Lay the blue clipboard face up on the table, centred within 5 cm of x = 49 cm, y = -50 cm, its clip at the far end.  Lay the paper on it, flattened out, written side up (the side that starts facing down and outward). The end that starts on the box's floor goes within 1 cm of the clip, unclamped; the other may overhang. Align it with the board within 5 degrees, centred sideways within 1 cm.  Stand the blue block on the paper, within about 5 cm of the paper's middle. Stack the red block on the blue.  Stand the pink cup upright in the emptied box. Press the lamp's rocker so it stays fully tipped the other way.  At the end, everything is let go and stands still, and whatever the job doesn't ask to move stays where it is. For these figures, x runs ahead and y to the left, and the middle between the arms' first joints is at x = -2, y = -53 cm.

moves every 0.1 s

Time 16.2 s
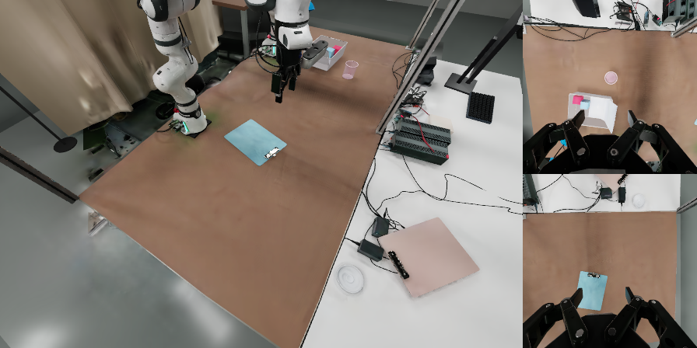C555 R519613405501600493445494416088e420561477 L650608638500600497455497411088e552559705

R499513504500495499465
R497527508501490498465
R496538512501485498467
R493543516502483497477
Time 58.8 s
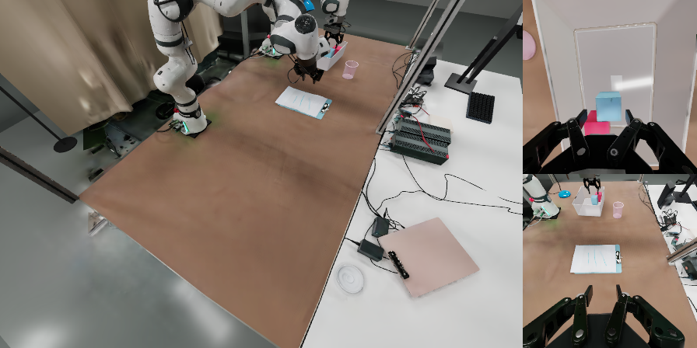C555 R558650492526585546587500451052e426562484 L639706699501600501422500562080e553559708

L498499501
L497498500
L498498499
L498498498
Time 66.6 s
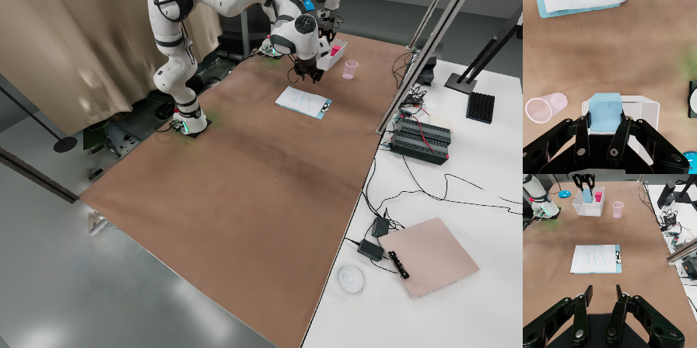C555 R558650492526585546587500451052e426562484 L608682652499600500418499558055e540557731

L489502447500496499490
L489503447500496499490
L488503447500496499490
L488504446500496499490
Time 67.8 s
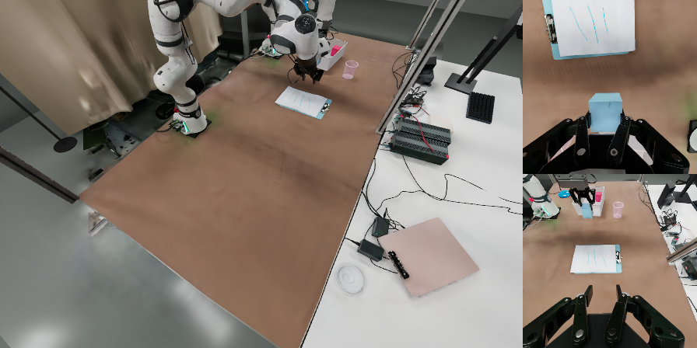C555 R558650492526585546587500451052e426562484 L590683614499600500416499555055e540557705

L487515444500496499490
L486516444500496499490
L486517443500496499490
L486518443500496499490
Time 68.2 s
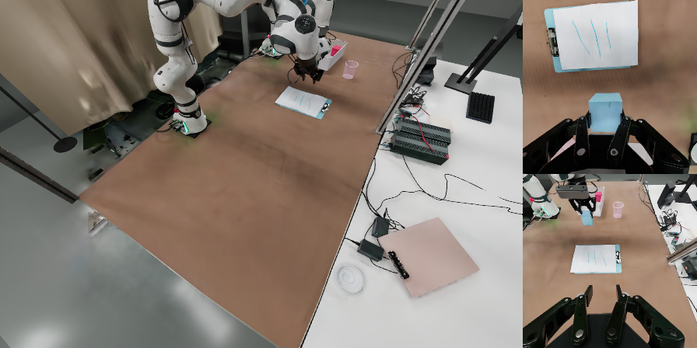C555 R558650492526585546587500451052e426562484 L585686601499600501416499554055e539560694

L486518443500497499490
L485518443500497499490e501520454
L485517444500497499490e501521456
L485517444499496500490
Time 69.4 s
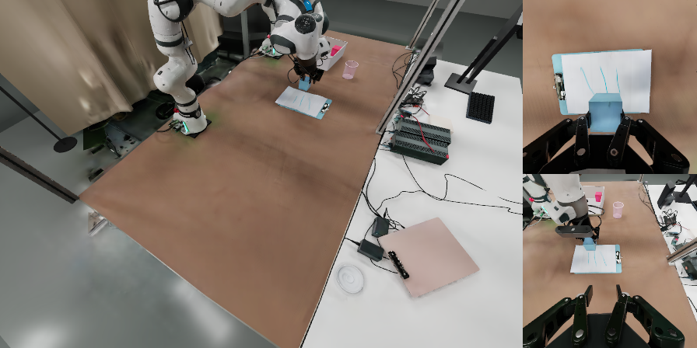C555 R558650492526585546587500451052e426562484 L568697562501600499415501552055e537575666

L488519467501497501490
L490522473501497501490
L492522478501497501490
L493523482501497501490
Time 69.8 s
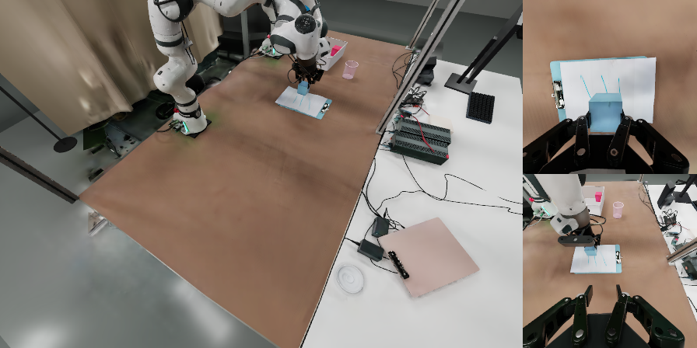C555 R558650492526585546587500451052e426562484 L567701557501600499415501552055e536580661

L494522486501497501490
L495520489501497501490
L495518490
L495516490
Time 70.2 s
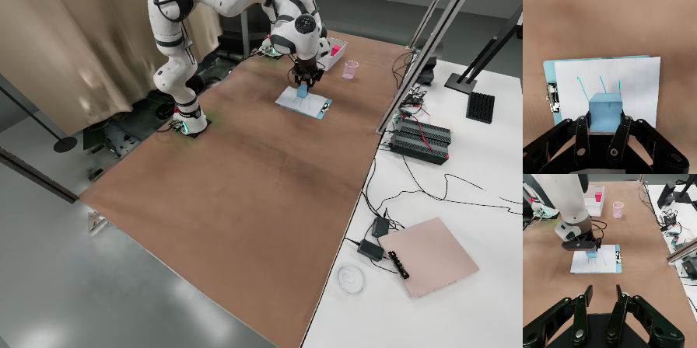C555 R558650492526585546587500451052e426562484 L566706556501600501415500552055e536583657

L495515489
L495514489499497501490
L496514489498497500490
L496512489498497500490
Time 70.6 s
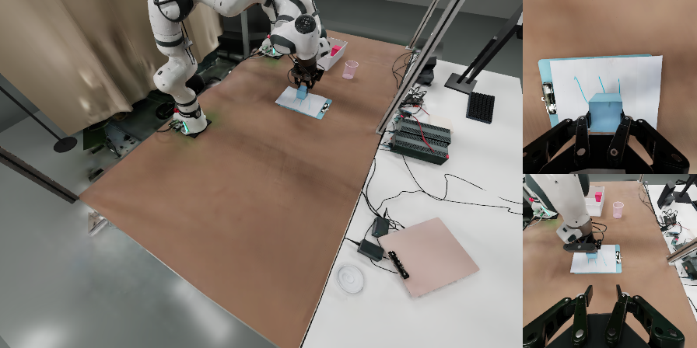C555 R558650492526585546587500451052e426562484 L566709557500600502415499552055e536585656

L496510488498497500490e503508494
L496508488498498500490e503507494
L497506488498498500490
L501505489
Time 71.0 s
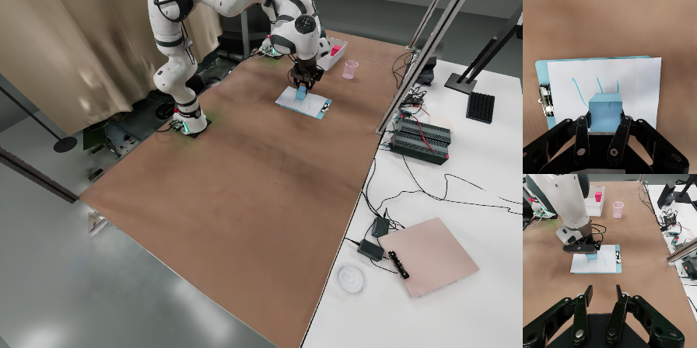C555 R558650492526585546587500451052e426562484 L565710556499600502414498552055e537585656

L502505490498498499490
L501506492
L501505494
L500503497
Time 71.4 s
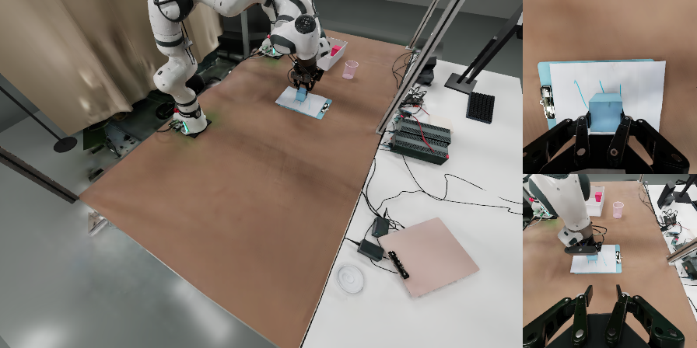C555 R558650492526585546587500451052e426562484 L565711554500600500413500550055e537586655

hold
hold
L501498501
L500498501
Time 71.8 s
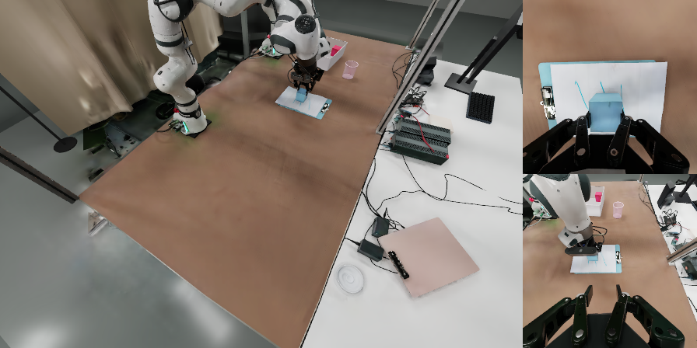C555 R558650492526585546587500451052e426562484 L565711553500600500413500550055e537587655

L500499502
L499499502
L499499502
L499499502
L499499502
L499499502
L499503502
L499507502
L499510502
L500512502
L500512501
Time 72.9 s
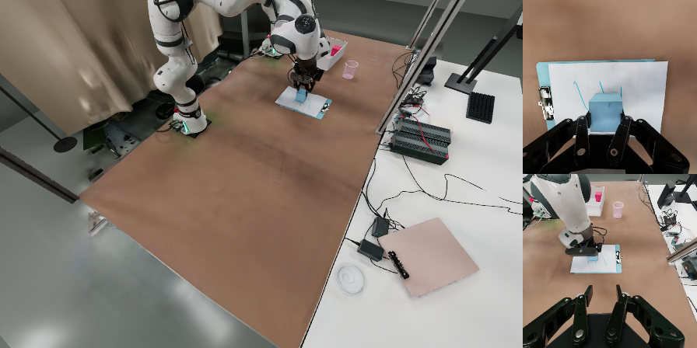C555 R558650492526585546587500451052e426562484 L565713554500600501413500550055e537587654

L501512500
L501509500500500500529
L501507500499500500529
L501505499499500500529
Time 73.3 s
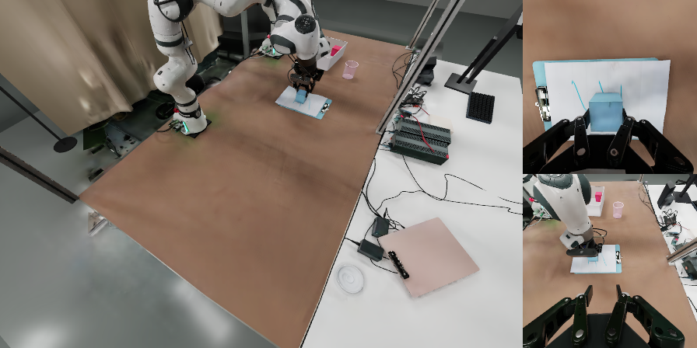C555 R558650492526585546587500451052e426562484 L565714554500600501413500550067e537588654

L500504499499500500522
L500504500500500501512
L500504500
L500504500
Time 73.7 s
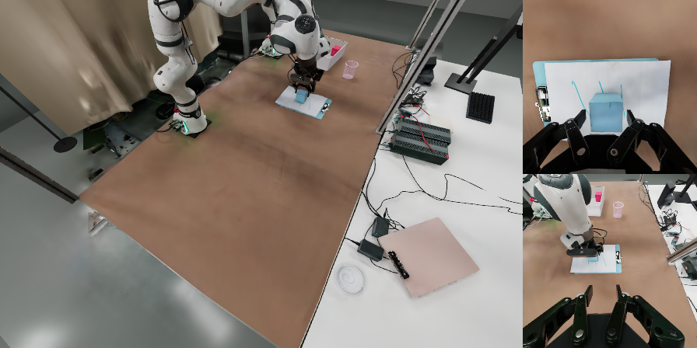C555 R558650492526585546587500451052e426562484 L565714554500600501413500550084e537588654

L500503500
hold
hold
hold
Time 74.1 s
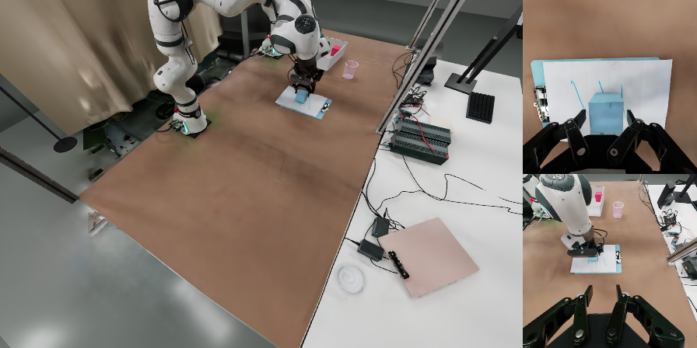C555 R558650492526585546587500451052e426562484 L565715554500600501413500550084e538588654

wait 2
L500476499
L500453500
L503442508
L506438519501501500500
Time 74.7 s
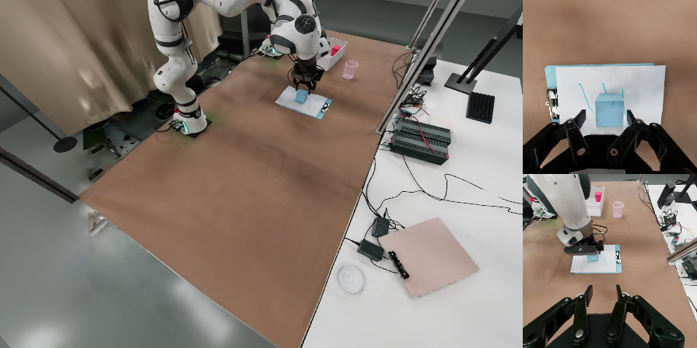C555 R558650492526585546587500451052e426562484 L565709552500600498413501550084e537586655

L513453535
L517471549503502499500
L520485559503502499500
L521492562503503498500
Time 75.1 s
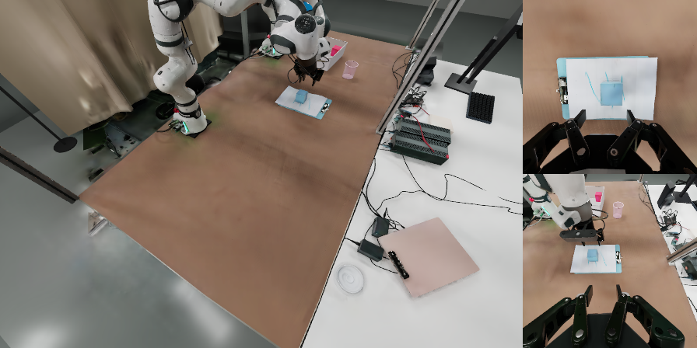C555 R558650492526585546587500451052e426562484 L571698560500600498413501550084e538578663

L521492561502503498500
L520491559501503497500
L520490558500503497500
L520489557500503497500
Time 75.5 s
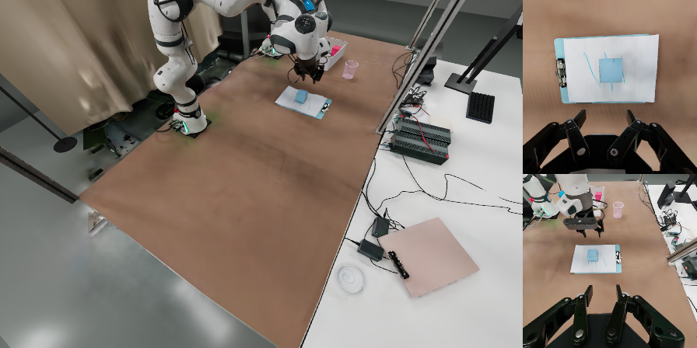C555 R558650492526585546587500451052e426562484 L578697573501600499414502551084e540571671

L519489558499504498500
L519489557499504498500
L519489557499504498500
L519490557500503498500
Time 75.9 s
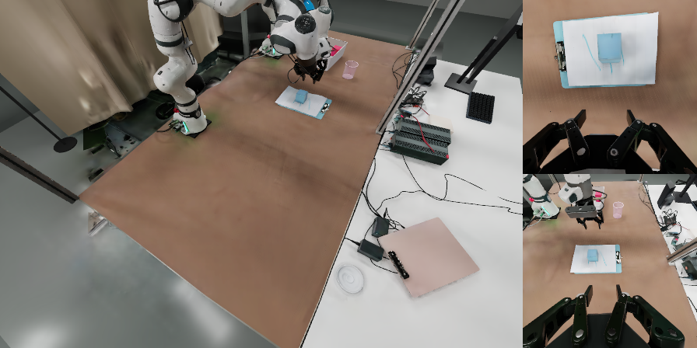C555 R558650492526585546587500451052e426562484 L586695586502600498415503552084e541566680

L518490556500503498500
L518490555500503498500
L518490555499504498500
L517491555499504498500
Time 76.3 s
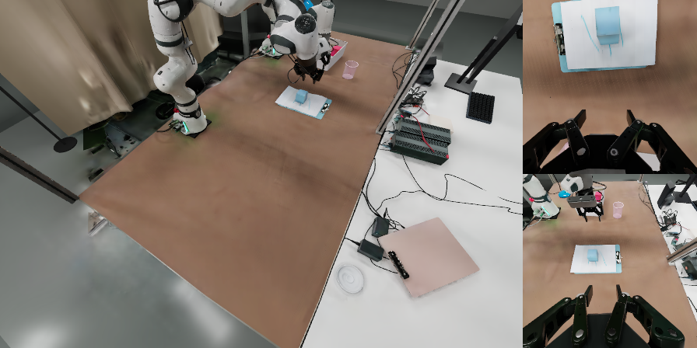C555 R558650492526585546587500451052e426562484 L593694600503600497415504553084e542562688

L517491555499504498500
L517491554499503498500
L516491553499503498500
L516492553499503499500
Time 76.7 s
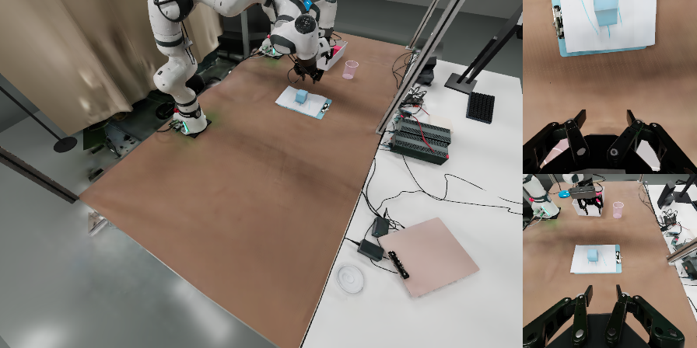C555 R558650492526585546587500451052e426562484 L600692613505600496416506554084e543559697

L516492552499504499500
L516492552499504499500
L516492552499504498500
L515493551499503498500
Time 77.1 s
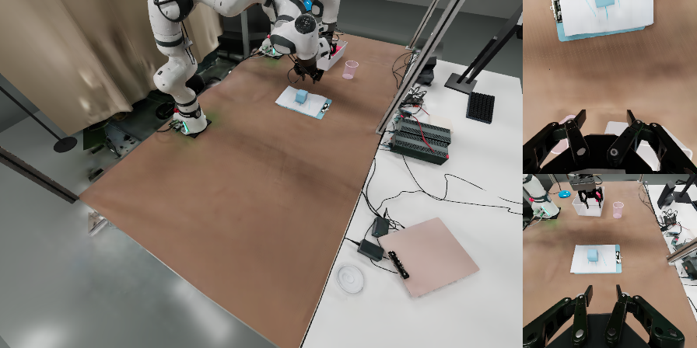C555 R558650492526585546587500451052e426562484 L607691624506600496417507555084e543558704

L514493551499503498500
L514493550499503499500
L514494550499504499500e490496532
L515494549499504499500e490497530
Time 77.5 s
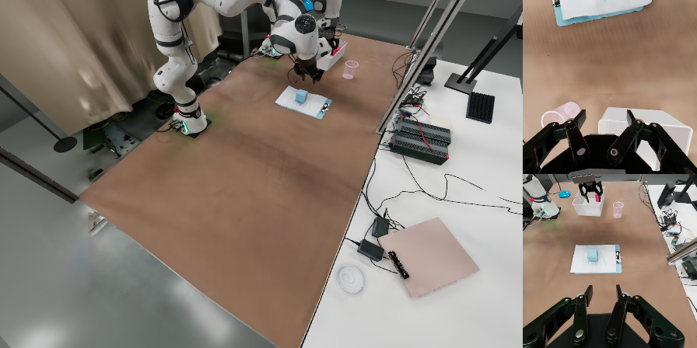C555 R558650492526585546587500451052e426562484 L614689639507600495418509556084e542556713

L515494549499504499500
L514494548499504498500
L514494547499504498500
L514495547499503498500
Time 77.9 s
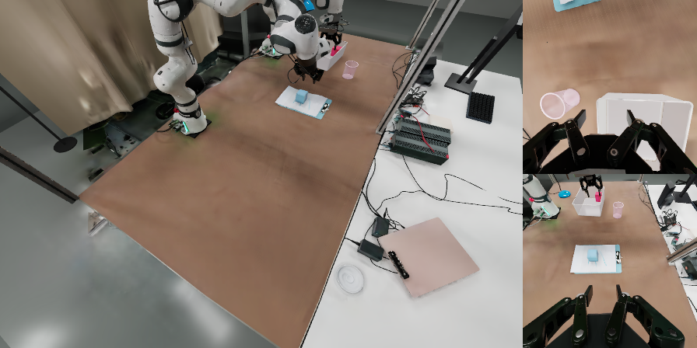C555 R558650492526585546587500451052e426562484 L622688652508599494419510558084e541556719

L514495547499503499500
L514495547499503499500
L514496547500504499500
L514496547500504499500
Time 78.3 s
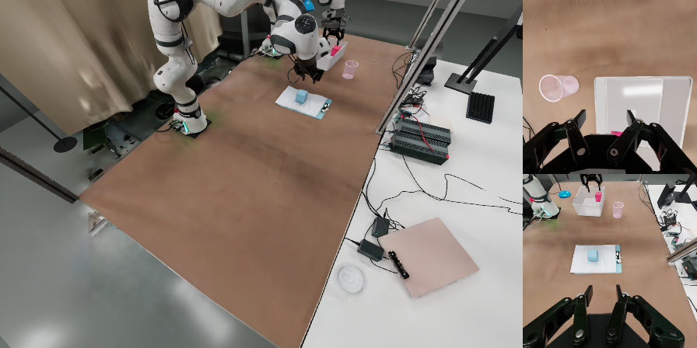C555 R558650492526585546587500451052e426562484 L629686665509599493420512558084e540556724

L514497547500504499500
L514498546500504499500
L514499546500504499500
L514500545500504499500
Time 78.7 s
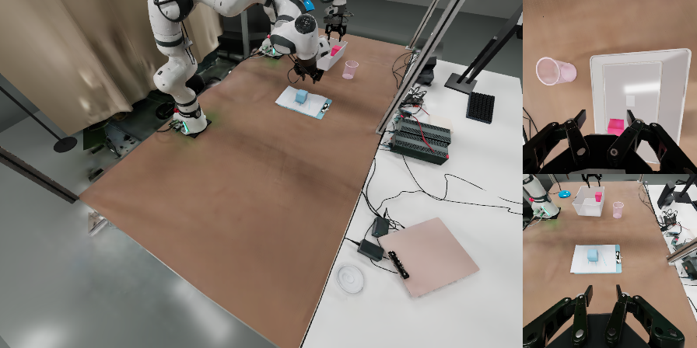C555 R558650492526585546587500451052e426562484 L635685679510599492421513560084e539556728

L516502545500503499500
L517502545500503499500
L519504544500503499500
L520505544500503499500
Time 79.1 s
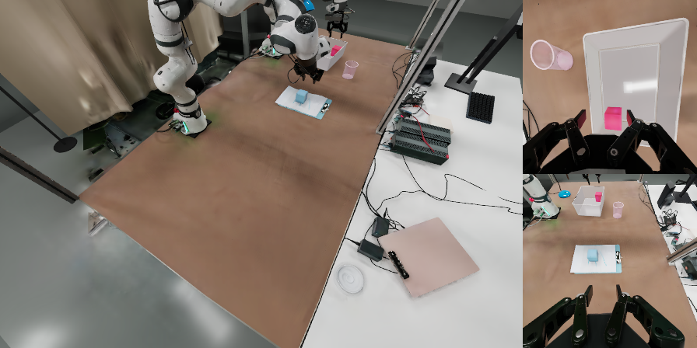C555 R558650492526585546587500451052e426562484 L641685692512599491422515561084e539556730

L521506543
L522508543
L522513540501502500500
L522517537
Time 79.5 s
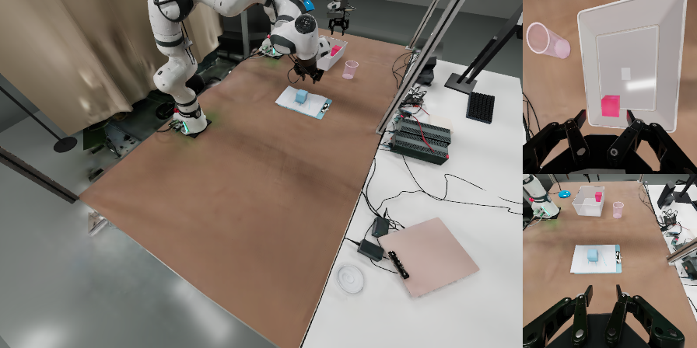C555 R558650492526585546587500451052e426562484 L647687704513599489423517561084e542557730

L518525526502503501500
L515530516502503501500
L512529509503502501500
L510527505504502501500
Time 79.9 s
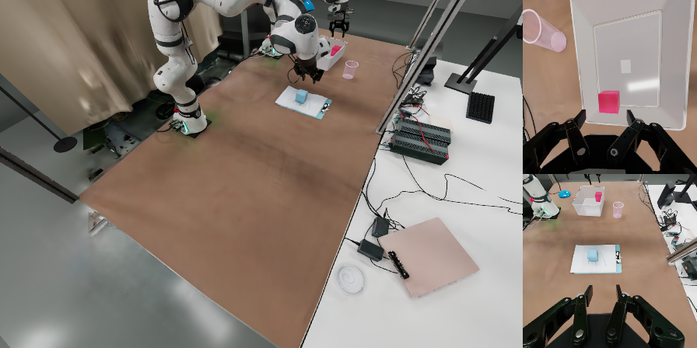C555 R558650492526585546587500451052e426562484 L650693709513598486423518561084e549557722

L508524504505502501500
L507520503504501500500
L506517502504501500500
L504514501503501500500
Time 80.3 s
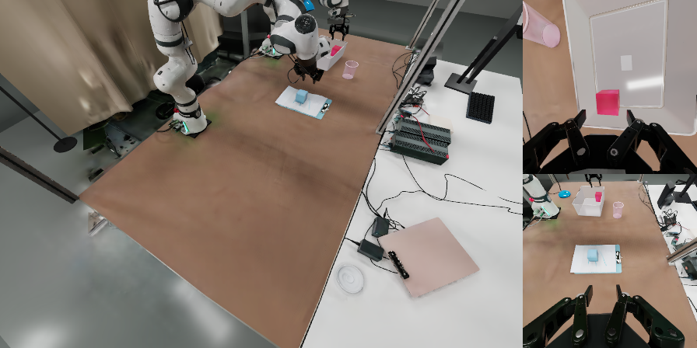C555 R558650492526585546587500451052e426562484 L652699709513599489423517562084e554559713

L504513500
L503512500
L503512501
L503510502
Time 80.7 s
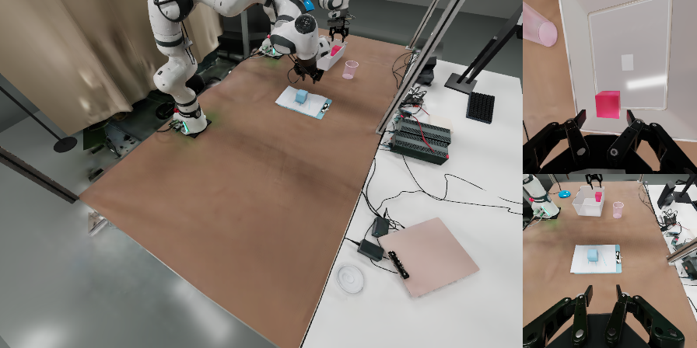C555 R558650492526585546587500451052e426562484 L652701708513599489424517562084e556560709

L503507503
L502504503e506502499
L502502503e504501501
L501501503
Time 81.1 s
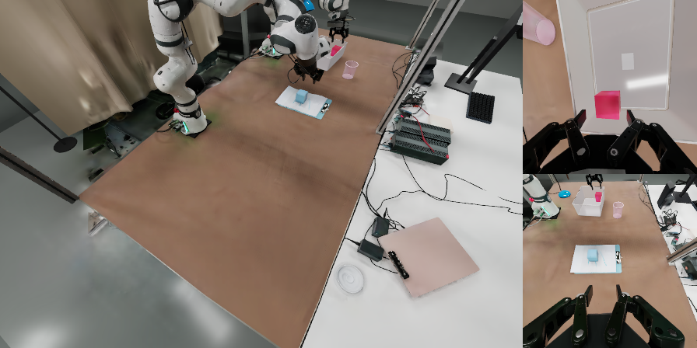C555 R558650492526585546587500451052e426562484 L652703709513599490423516562084e557561708

L501501503
hold
hold
hold
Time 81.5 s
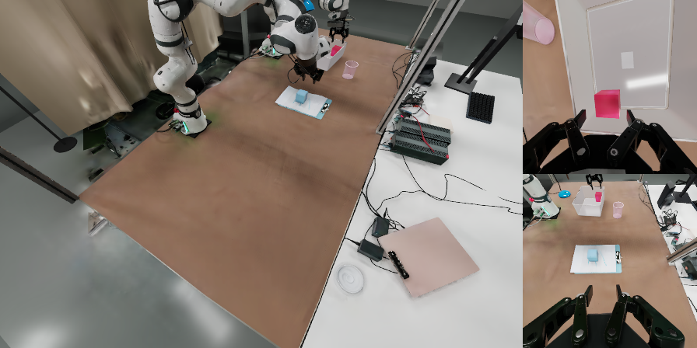C555 R558650492526585546587500451052e426562484 L653703709513599490424516563084e558561708

hold
hold
hold
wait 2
L501508498
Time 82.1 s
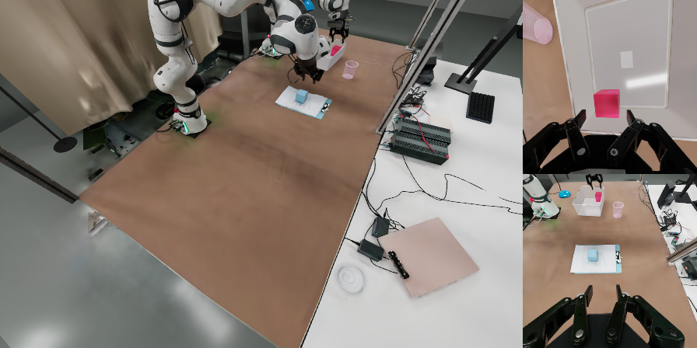C555 R558650492526585546587500451052e426562484 L653703709512599491424516563084e558561707

L503515497499498500500
L504520497
L504517499
L505516500
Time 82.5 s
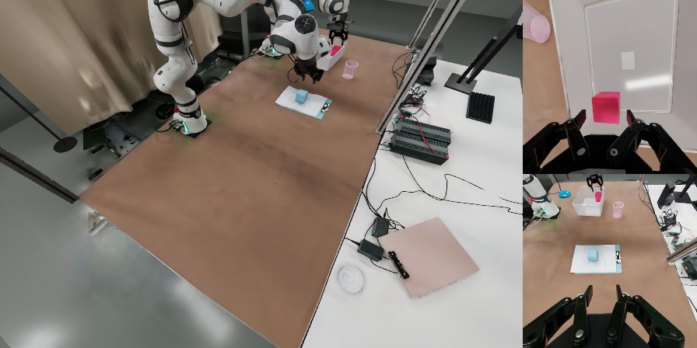C555 R558650492526585546587500451052e426562484 L652707708512599490423516562084e561563705

L506513500500498498500e513507497
L506512499e512506501
L505511500
L505509500
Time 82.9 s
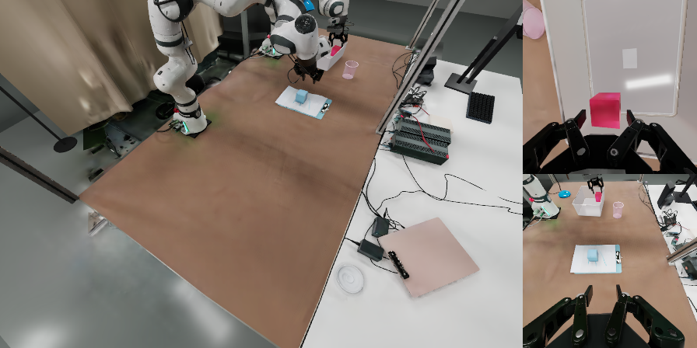C555 R558650492526585546587500451052e426562484 L653711708512599491423515561084e565565704

L505509499
L505508499
L505506499e507503502
L504503500e505502504
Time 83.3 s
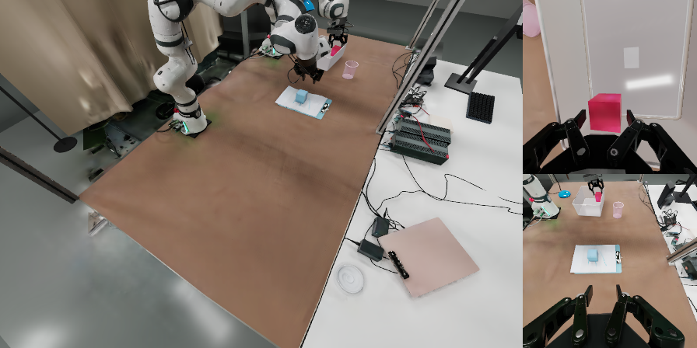C555 R558650492526585546587500451052e426562484 L654714708512599490422515561084e567566703

L504501500
L503499501
L503498501
L502498500
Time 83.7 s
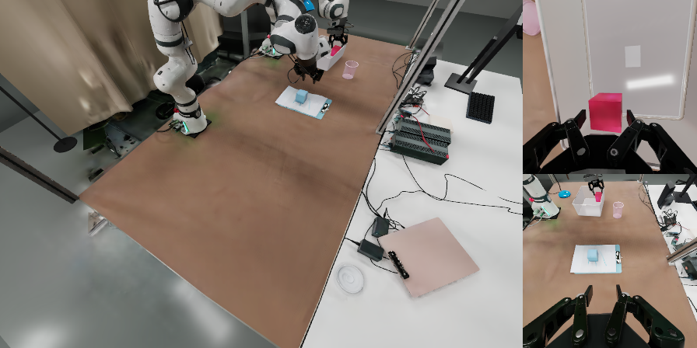C555 R558650492526585546587500451052e426562484 L654714708513599490422516561084e568566704

hold
hold
hold
hold
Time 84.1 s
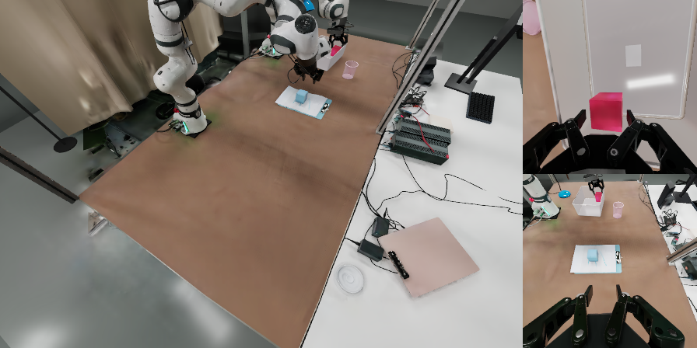C555 R558650492526585546587500451052e426562484 L655714708513599490422516561084e568566704

L499499500499499500460
L499499499499499500460
L499499499499499500460
L499499499499499500460
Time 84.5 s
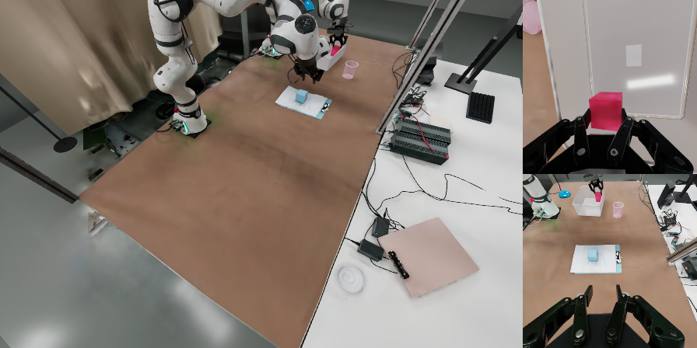C555 R558650492526585546587500451052e426562484 L655714708514599490422517560060e568566704

L499500499499500500460
L499500499500500500460
L499500499500500500460
L499500499500500500460
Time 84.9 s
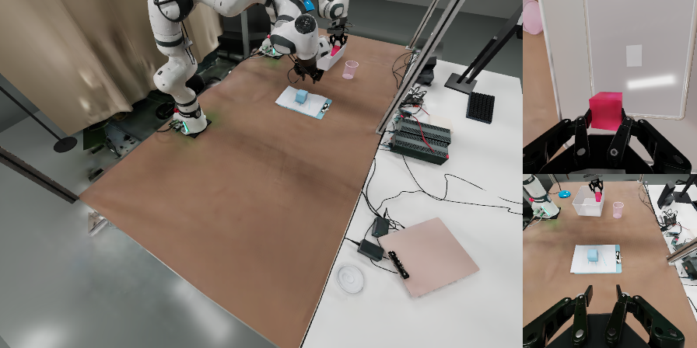C555 R558650492526585546587500451052e426562484 L655714708514598490422517560059e567565705

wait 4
L493491496
L486482493
L485459492
L484438493
L484423493
